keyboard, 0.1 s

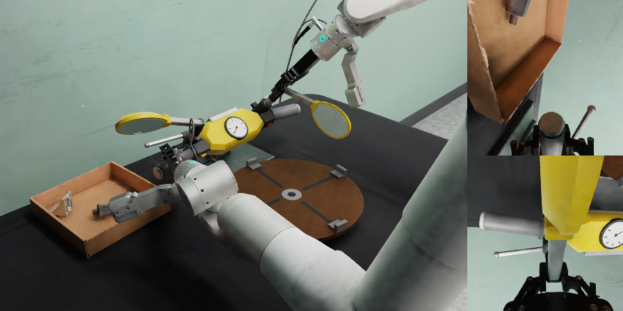R 105 436 1067, -56 76 32, -55 -7 -83, 18. L -128 522 873, -35 36 87, -38 -90 21, 29. Camera 613, 0 50 87, 100 0 0

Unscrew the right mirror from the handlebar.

R> f1 k1 e1 z20 L> x29
